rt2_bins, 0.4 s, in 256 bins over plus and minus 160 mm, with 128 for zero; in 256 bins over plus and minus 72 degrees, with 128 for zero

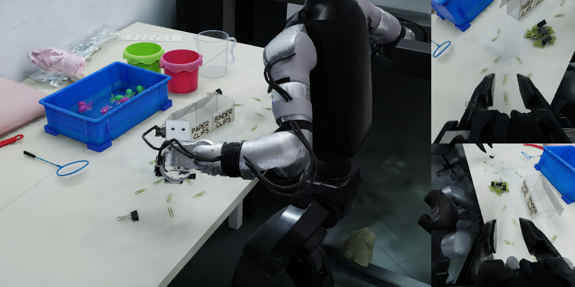R 142 -147 104, 29 76 -57, 95 -32 6, 40. L 199 230 71, 51 -55 -66, -81 -57 -15, 40. Camera -390 1056 759, 43 -74 -52, -86 -51 0

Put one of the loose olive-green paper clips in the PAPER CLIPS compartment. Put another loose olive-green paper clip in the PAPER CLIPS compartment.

0 160 140 85 90 143 151 138 135 126 100 148 153 117 139
